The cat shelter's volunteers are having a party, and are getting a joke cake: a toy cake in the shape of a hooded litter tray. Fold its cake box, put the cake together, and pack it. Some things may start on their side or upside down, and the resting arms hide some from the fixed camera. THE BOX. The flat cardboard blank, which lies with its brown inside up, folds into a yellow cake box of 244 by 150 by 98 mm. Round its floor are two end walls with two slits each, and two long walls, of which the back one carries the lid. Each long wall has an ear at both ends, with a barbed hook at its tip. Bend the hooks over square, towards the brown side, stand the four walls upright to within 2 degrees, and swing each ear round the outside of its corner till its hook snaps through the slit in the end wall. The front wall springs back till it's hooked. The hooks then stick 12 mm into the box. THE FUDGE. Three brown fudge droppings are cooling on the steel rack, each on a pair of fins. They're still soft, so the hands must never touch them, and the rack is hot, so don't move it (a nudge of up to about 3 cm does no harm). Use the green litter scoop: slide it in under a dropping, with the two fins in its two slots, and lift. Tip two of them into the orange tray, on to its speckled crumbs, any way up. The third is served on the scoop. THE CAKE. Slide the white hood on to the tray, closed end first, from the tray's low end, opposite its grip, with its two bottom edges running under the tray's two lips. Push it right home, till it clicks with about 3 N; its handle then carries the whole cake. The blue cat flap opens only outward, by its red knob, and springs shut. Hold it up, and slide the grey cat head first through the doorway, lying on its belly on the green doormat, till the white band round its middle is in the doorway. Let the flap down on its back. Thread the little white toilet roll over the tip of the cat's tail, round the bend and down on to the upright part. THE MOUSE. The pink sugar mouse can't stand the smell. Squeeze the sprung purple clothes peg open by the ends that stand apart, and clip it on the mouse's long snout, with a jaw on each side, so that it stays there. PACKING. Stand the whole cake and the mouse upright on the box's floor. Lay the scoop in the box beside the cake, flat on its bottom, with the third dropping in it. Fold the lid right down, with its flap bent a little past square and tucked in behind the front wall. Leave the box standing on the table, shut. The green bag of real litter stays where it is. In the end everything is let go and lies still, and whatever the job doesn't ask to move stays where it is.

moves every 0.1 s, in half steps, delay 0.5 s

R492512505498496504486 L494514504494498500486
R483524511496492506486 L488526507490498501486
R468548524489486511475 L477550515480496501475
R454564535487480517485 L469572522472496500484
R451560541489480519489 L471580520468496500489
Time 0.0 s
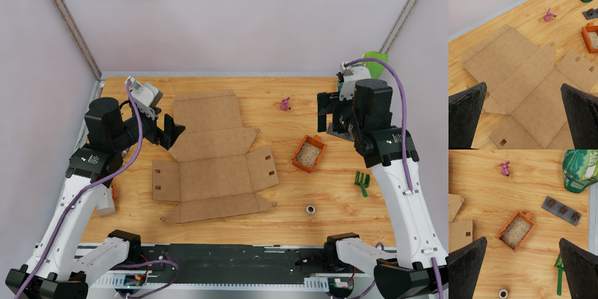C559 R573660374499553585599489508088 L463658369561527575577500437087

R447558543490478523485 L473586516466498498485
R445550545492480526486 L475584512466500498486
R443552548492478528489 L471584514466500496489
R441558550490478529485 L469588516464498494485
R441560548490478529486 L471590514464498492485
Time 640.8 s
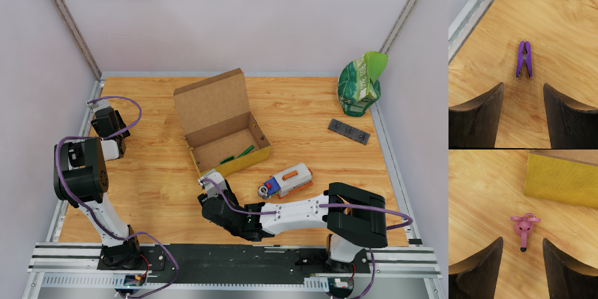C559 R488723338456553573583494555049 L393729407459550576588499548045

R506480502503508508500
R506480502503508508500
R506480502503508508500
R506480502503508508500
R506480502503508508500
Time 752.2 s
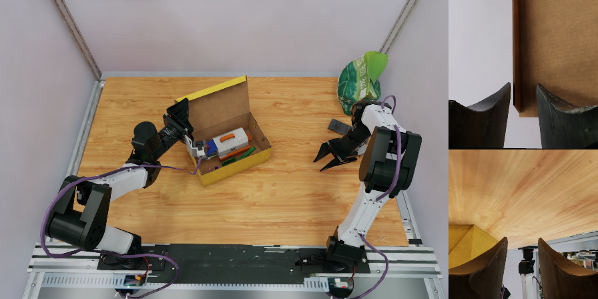C559 R577725366462591482540499408038 L470679397565500576491599508029

L496474494506500494500
L496478496504500494500
L496480496504500494500
L496480496504500494500
L496480496504500494500
L496480496504500494500
L496480496504500494500
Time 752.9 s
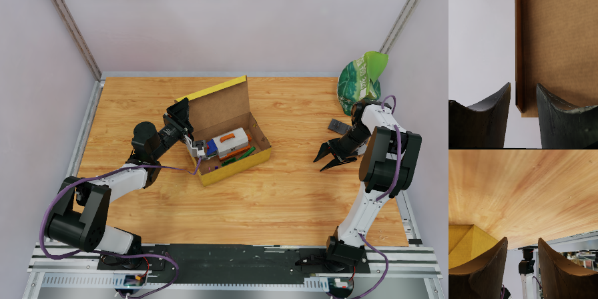C559 R577725366462591482540499408038 L470678396565499576492599508029

L496480496504500494500
L498484496504500496500
L498490498
L498492500
L498494500
L498494500
L498494500
L498494500
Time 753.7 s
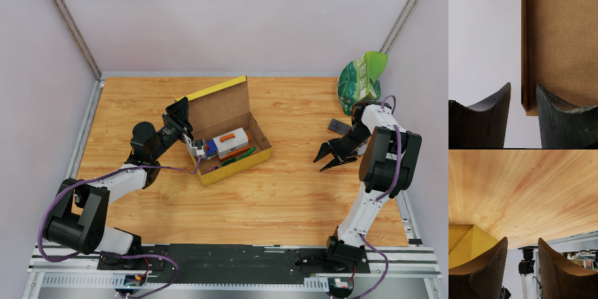C559 R577725366462591482540499408038 L470676396565497576494599509029

L498494500
L498494500
L498496500
hold
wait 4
L500504500498502500500
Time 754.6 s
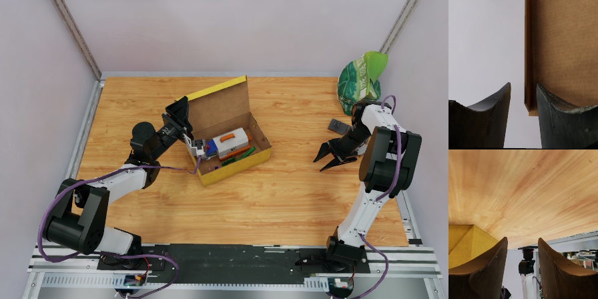C559 R577725366462591482540499408038 L470675396565496576495599510029

L500504498494504498500
L500506496488512495500
L502506494484518493500
L499510492478522493500
L503512492474526492500
L507514490470528492500
L509518489470528492500
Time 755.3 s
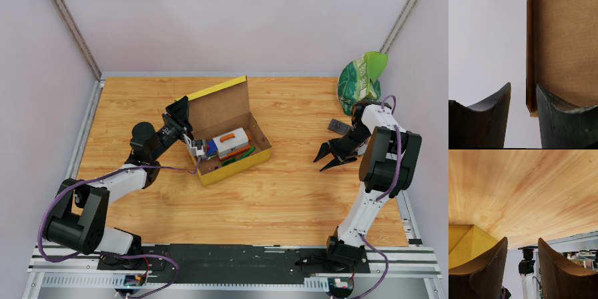C559 R577725366462591482540499408038 L470675395566495575496599510029

L507520490472524492500
L507522490476520494500
L507520492480514497500
L504518496484508499500
L502516498488504499500
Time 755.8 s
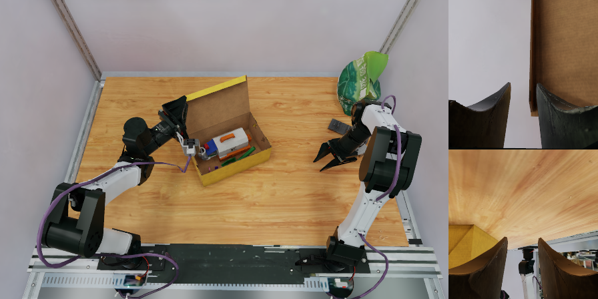C559 R577725366462591482540499408038 L469674395575498566502600501029

L500516500490502501500
L498514502492500501500
L498514502492500501500
L498512504492500501500
L498512504492500501500
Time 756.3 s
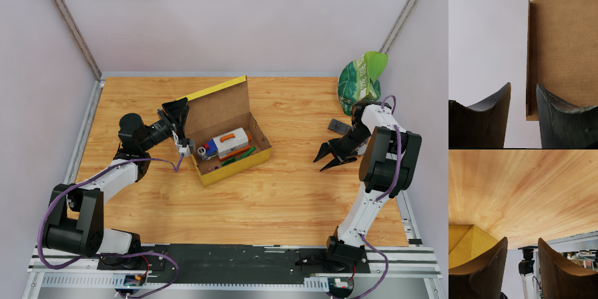C559 R577725366462591482540499408038 L470675393581500559505600494029

L496512504492500501500
L496514504492498501500
L496514504492498501500
L496514504492498501500
L496514504492498501500
L496514504492498501500
L496512504494498502500
L496508504
L496502504
L498500502
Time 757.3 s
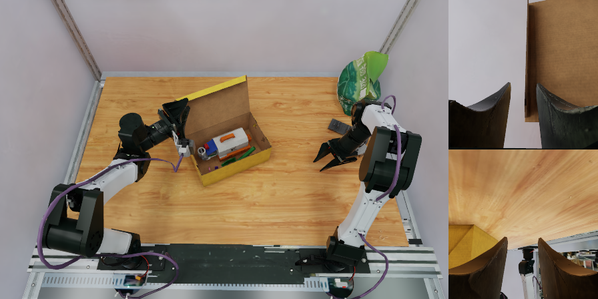C559 R577725366462591482540499408038 L471675393581500558505600493029

hold
hold
hold
hold
hold
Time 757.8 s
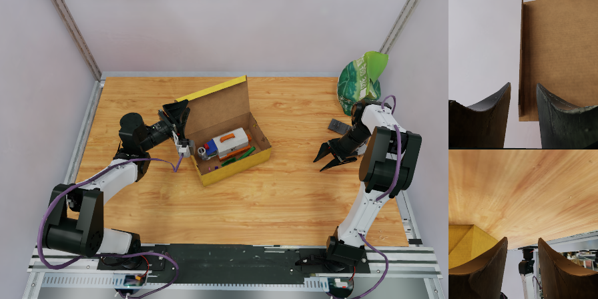C559 R577725366462591482540499408038 L471677393581502559504599490029

hold
L491498489
L481496477
L474498464
L473508456
L483518455488504497500
L490518461478506495500
L489504459467508486500
L487494453457510479500
L485490457450510473500
L488488461446512468500
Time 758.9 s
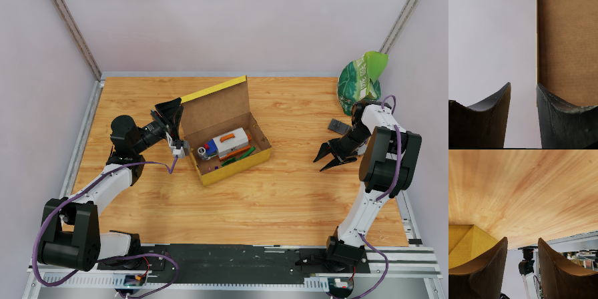C559 R577725366462591482540499408038 L466671388579498561506600495029

L492502471442514466500
L493518478438514466500
L495526484436514466500
L497524486438514466500
L497520488440514466500
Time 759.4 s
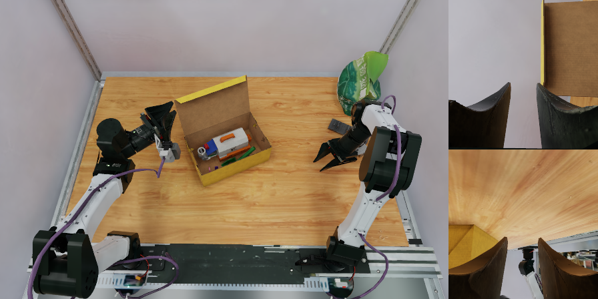C559 R577725366462591482540499408038 L462663381581498559517597480029

L499524490440514466500
L498530496438514466500
L500538500438514466500
L500542504438514466500
L500542504440512466500
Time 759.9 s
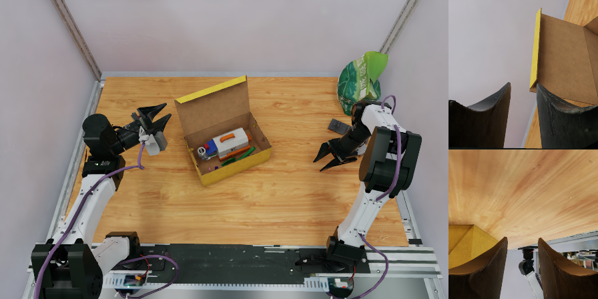C559 R577725366462591482540499408038 L458663378583499556533582452029

L499538508444512468500
L499534510446512468500
L499536514446512468500
L499540516446512468500
L499544518448512471500
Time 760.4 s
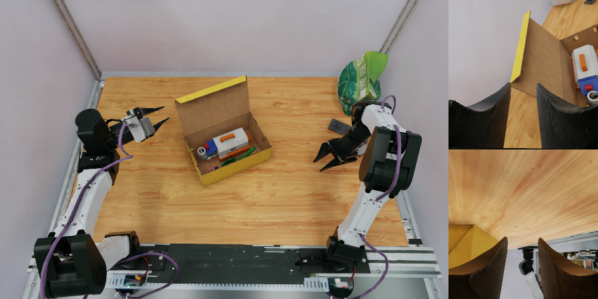C559 R577725366462591482540499408038 L457667378585501552544554428029

L501546520448512471500
L502554526450512473500
L502560530450512473500
L504562532458510475500
L504556530465508480500
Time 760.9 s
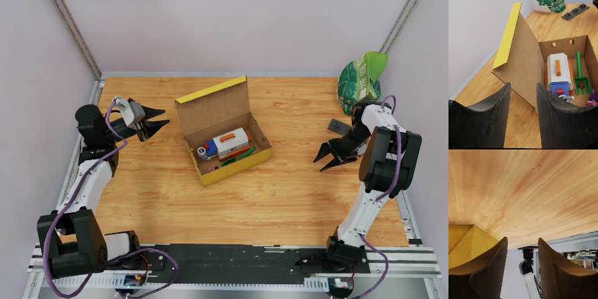C559 R577725366462591482540499408038 L455673381587501549548519414029

L504544524477508484500
L505534518485508489500
L505528514488506493500
L505526512490506495500
L507526510492506495500
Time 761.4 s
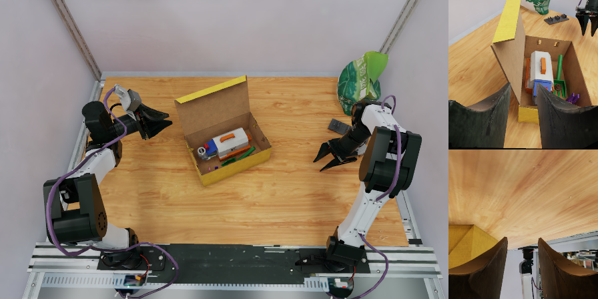C559 R577725366462591482540499408038 L455684387589501545545485412029

L507528510492506495500
L507532510492506495500
L505532508492506497500
L505526508494504498500
L506522504
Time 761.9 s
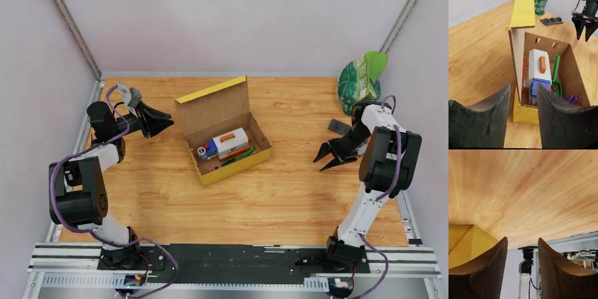C559 R577725366462591482540499408038 L455688390590500544543476413029

L506518500
L504518500
L504518500
L504518500
L506518500
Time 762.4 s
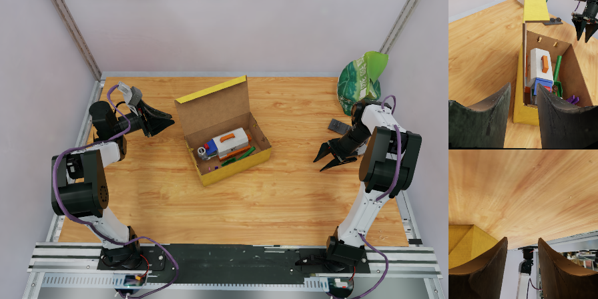C559 R577725366462591482540499408038 L455691392590500544542471414029

L506520500
L504518500
L504514498
L504512498
L504512498
L504512498
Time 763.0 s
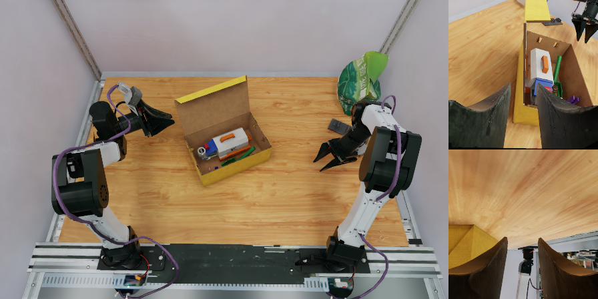C559 R577725366462591482540499408038 L455691393590500544542471414029

L504512498
L504512498
L504512498
L504510498
L504506498
L504502496
L504502496
L504502496
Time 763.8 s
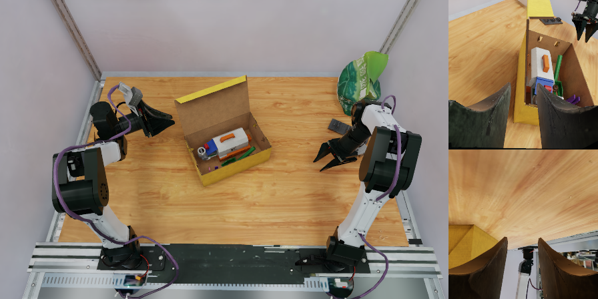C559 R577725366462591482540499408038 L455692393590500543542470414029

L504502496
L504502496
L504502498
L504502498
L502502498
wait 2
L506500500
L510500501500502500500
L520496505
L527494510500502498500
L531494516
L529494522
L521494523
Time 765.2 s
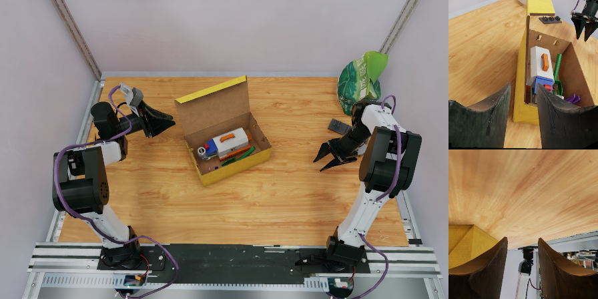C559 R577725366462591482540499408038 L456693393591500543541470414029

L515492523
L513494523500494500500
L513496521500494500500
L513498521
L511500519498494500500
